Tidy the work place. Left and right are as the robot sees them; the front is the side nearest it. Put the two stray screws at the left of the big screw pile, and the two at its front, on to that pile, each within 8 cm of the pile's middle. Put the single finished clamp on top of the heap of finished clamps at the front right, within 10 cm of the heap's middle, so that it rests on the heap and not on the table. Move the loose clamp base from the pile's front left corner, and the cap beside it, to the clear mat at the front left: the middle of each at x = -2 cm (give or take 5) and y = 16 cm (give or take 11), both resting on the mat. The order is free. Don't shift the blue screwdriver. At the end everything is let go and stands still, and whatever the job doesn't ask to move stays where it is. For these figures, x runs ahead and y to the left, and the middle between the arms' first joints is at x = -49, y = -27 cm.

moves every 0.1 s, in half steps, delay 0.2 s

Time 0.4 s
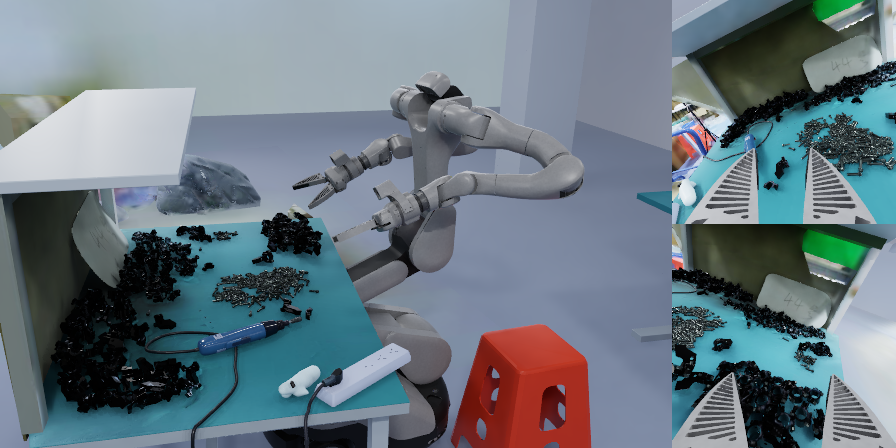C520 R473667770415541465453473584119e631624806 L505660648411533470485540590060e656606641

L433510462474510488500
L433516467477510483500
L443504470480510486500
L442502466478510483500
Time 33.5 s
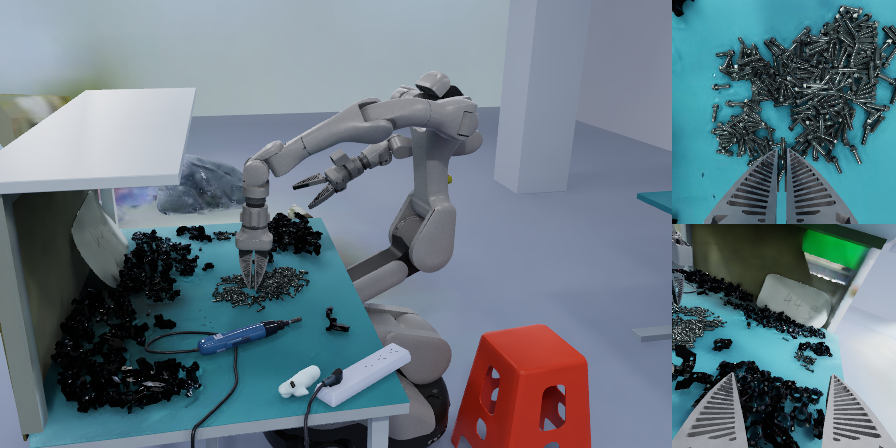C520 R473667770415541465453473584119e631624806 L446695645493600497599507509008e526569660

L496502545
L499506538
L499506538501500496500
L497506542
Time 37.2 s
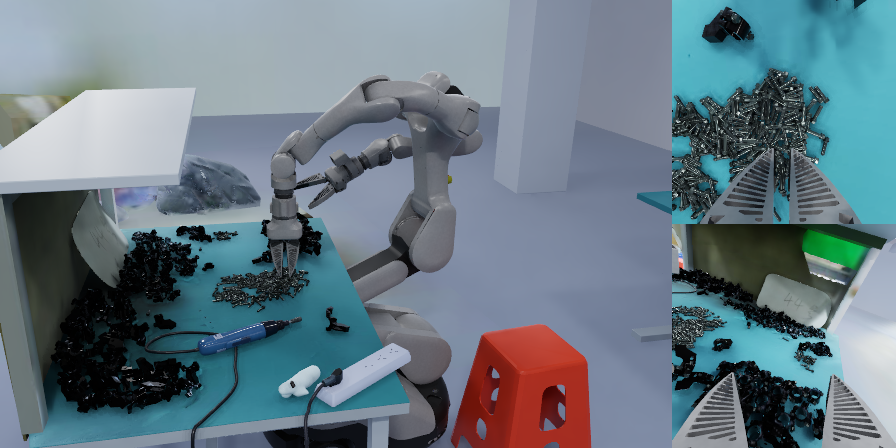C520 R473667770415541465453473584119e631624806 L469696668500600499600501506018e532554657

L541500498500502500500
L529500498
L522500498
L520500497
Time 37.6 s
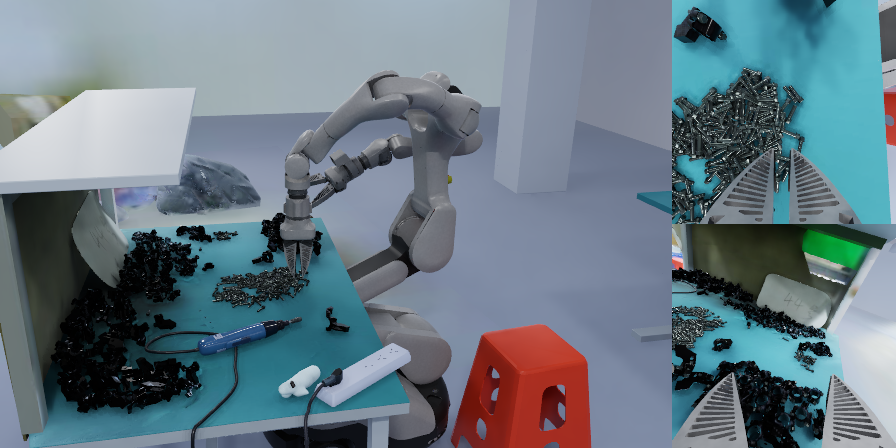C520 R473667770415541465453473584119e631624806 L478696668499600499600501506018e536550653

L520500499
L515500499
L514500497
L514500497
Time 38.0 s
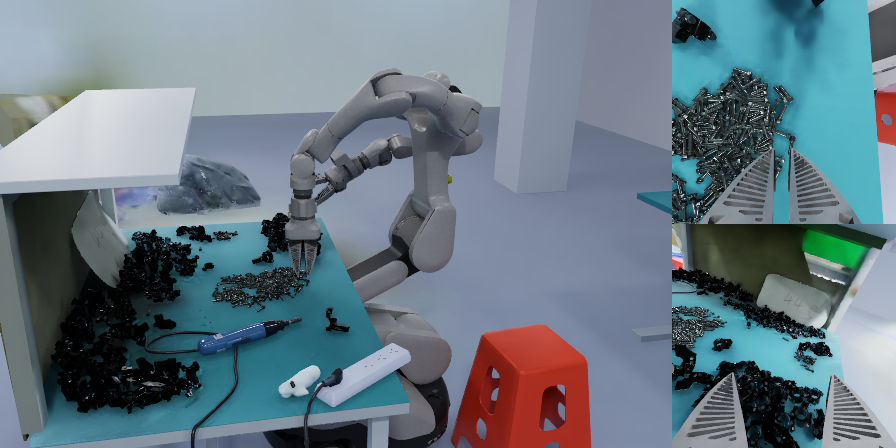C520 R473667770415541465453473584119e631624806 L481696668499600499600501505018e537549651

L515500499
L515502499
L511502498
L507500498
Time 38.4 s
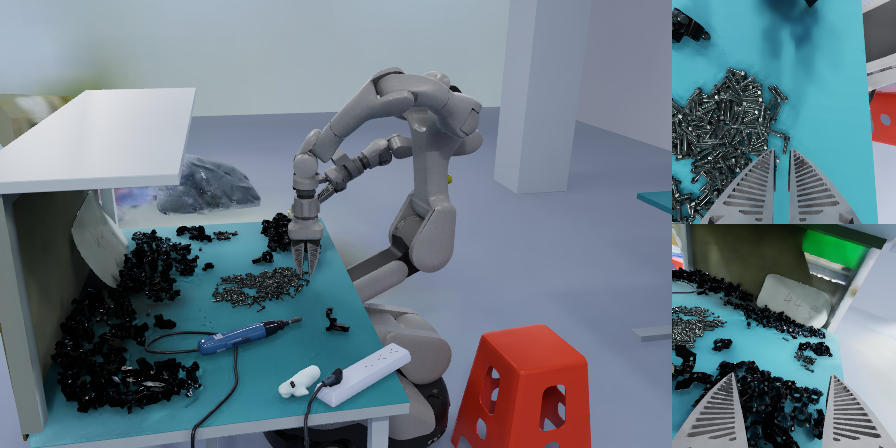C520 R473667770415541465453473584119e631624806 L483696668499600499600501505018e539548650

L505500498
L503500497
L503500497
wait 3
L500518500500506500500
L497538501500514500500
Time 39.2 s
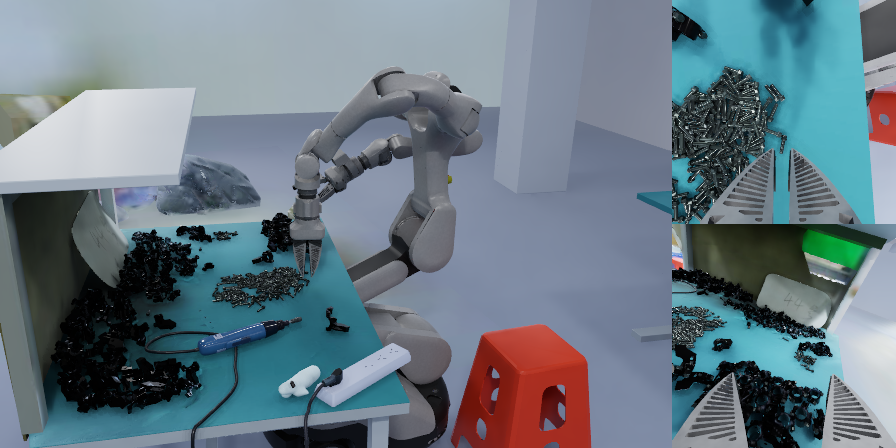C520 R473667770415541465453473584119e631624806 L484696668499600499600501505018e539548650

L496530505501510498500
L498522506501504498500
L499524504500504500500
L499520504
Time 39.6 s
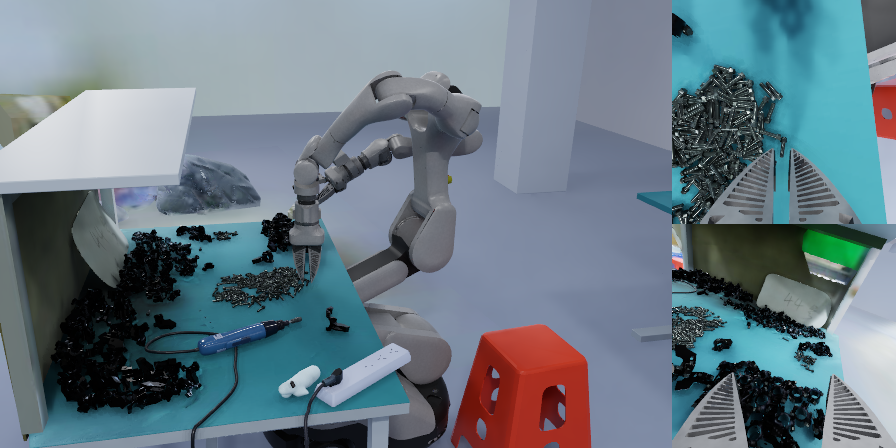C520 R473667770415541465453473584119e631624806 L484700668500600498600500500018e537550650

L500500500500500500500
L500500500
L502494501
L502492501
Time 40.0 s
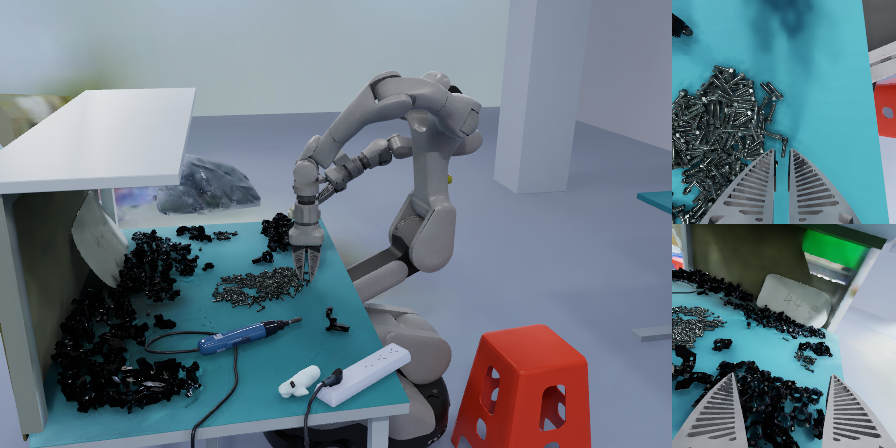C520 R473667770415541465453473584119e631624806 L483700668499600498600501500017e537551651

L500494500e503494499
hold
hold
hold
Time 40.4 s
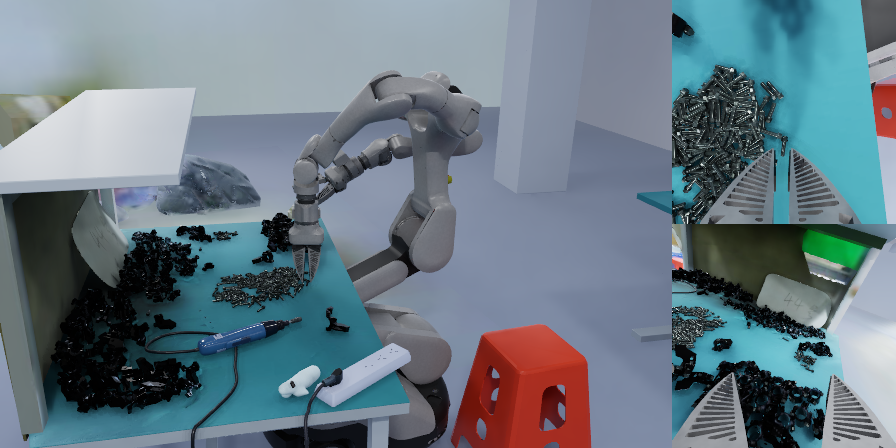C520 R473667770415541465453473584119e631624806 L483699667499600498600501500018e537550651

L503496503500508500496
L504496506500516500500
L503498510503518499500
L505500510503514499500
L500504504502508501500
L499508502
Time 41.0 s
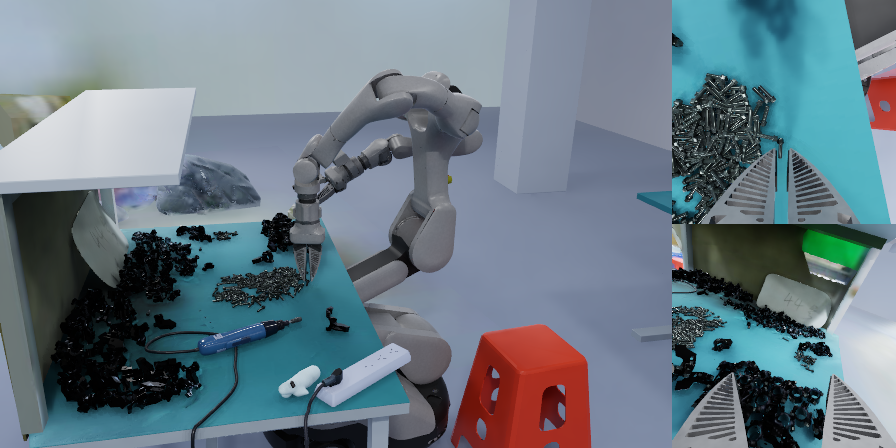C520 R473667770415541465453473584119e631624806 L484699668500600499600500491014e537550651

L499510502
L499514502
L497512501
L497506501
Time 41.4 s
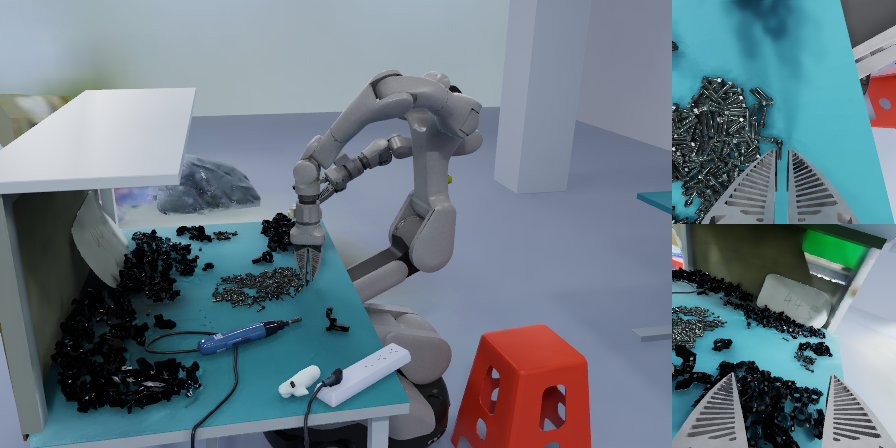C520 R473667770415541465453473584119e631624806 L485700669500600499599500489014e537550650

L497502501
L497502501
L496502500
L496502500
L497502501
L497502501
L497502501
L497502501
L497502501
L496502500
L496502500
L497502501
L497498501500514500524
L497492501500528500524
